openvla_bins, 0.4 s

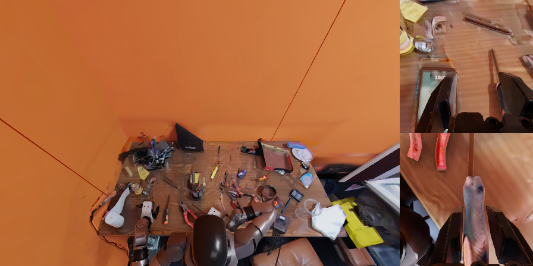R 86 500 896, -37 38 85, 56 -64 53, 25. L -266 429 913, 10 -19 98, 99 6 -9, 45. Camera 1072, -3 -65 -76

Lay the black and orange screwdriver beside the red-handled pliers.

126 146 149 127 128 128 0 128 128 128 128 128 128 144
